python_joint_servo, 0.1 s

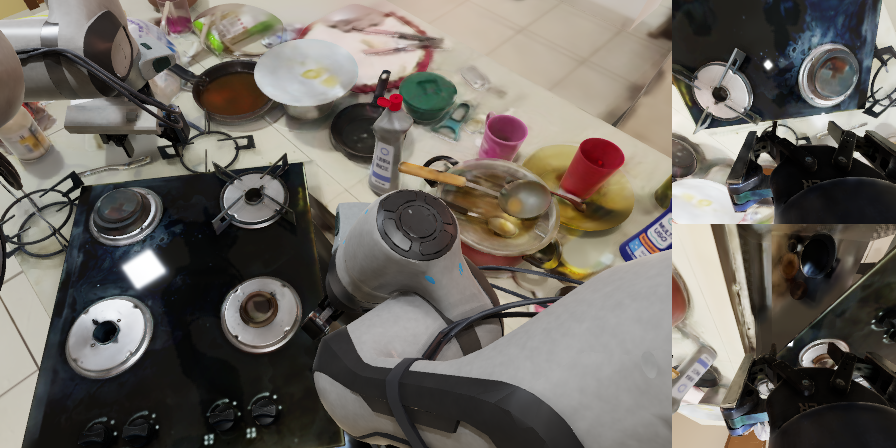R joints 24 6 15 -144 3 167 -15, 415 13 120, 19 20 -96, -77 63 -2, 88. L joints -10 34 15 -91 -9 124 4, 691 363 142, -1 2 -100, -6 100 2, 87. Camera 148 2 748, 55 2 -84, 4 -100 0
right.servo_j([0.422, 0.108, 0.264, -2.509, 0.051, 2.908, -0.257])
right.gripper.move(0.088)
left.servo_j([-0.177, 0.598, 0.266, -1.585, -0.156, 2.166, 0.068])
left.gripper.move(0.087)

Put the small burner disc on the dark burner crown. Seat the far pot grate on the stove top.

right.servo_j([0.363, 0.019, 0.281, -2.579, 0.178, 2.848, -0.444])
left.servo_j([-0.177, 0.715, 0.251, -1.394, -0.189, 2.091, -0.039])
